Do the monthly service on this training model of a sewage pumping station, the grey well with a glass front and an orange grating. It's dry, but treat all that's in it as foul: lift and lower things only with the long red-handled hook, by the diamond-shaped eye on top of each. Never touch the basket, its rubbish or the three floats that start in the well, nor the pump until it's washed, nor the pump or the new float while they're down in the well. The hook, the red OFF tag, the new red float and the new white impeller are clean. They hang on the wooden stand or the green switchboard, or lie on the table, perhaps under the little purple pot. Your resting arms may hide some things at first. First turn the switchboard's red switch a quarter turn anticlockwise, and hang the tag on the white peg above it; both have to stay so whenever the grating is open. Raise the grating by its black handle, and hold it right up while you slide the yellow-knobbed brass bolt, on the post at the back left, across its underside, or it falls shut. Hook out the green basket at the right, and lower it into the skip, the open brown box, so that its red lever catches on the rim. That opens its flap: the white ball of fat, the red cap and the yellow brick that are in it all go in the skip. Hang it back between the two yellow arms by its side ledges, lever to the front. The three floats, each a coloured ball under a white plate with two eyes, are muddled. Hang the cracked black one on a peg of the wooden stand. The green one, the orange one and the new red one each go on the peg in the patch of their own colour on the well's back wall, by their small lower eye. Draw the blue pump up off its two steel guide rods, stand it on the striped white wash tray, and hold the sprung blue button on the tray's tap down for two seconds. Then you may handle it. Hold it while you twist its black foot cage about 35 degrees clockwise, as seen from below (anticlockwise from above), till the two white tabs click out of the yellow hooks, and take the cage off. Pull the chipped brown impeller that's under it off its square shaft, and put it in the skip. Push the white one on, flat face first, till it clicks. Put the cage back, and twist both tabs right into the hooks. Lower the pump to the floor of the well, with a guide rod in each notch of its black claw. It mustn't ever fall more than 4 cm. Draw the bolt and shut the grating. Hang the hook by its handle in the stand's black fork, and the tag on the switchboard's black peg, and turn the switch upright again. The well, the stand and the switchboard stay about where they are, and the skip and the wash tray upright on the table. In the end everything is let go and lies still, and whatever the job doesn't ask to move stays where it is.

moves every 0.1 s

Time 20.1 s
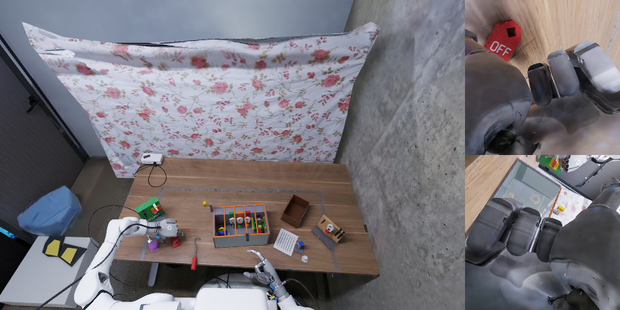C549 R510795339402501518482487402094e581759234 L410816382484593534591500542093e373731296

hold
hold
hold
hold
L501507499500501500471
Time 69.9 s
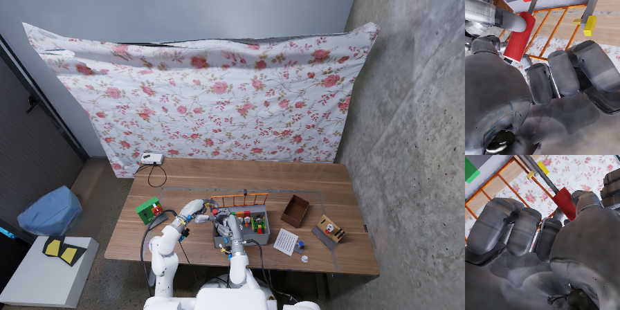C549 R475750380423534554443501418019e554776257 L476745381569572510484502599038e426778272

R503501501
R502501501
L491490498
L481480496
R515501503 L474478497500499498500
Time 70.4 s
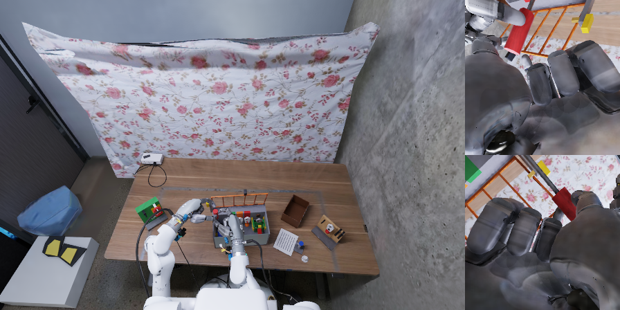C549 R475751380423534554442501418019e554776257 L473742380569571508486503599038e424777274

R530502506500502500490 L473482498500499496500e483496504
R539502508 L472487498499499495500e480495499
R526502505 L478494501499498498500
R527501505 L477500499499498495500
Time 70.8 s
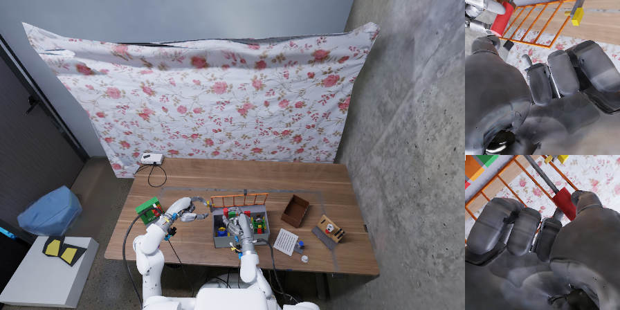C549 R487751382425534556440501420019e561774254 L464736379573568508485505599038e419776276

R531500505500501500490 L475503494498500490500
R540500508 L466508494497499489500e496498477
R526500505 L475507497498498493500e487495480
R527501506500502500490 L475512495497497494500
